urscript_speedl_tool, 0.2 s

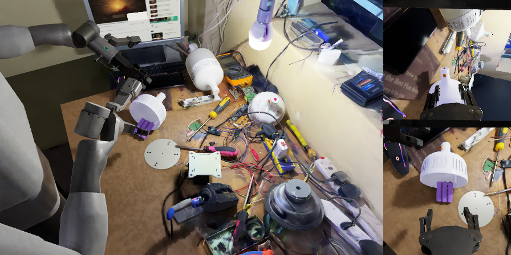R -184 731 553, 19 82 54, 92 4 -38, 72. L -166 717 746, 75 57 -33, 52 -82 -24, 46. Camera 825, 0 80 61, 100 0 0

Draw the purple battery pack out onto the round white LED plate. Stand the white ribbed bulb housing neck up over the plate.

speedl(in_tool([-0.008, -0.020, 0.011, 0.01, -0.03, -0.08]), a=5) # right
rq_move(0) # right
speedl(in_tool([-0.002, -0.007, 0.004, -0.01, -0.01, -0.10]), a=5) # left
rq_move(94) # left
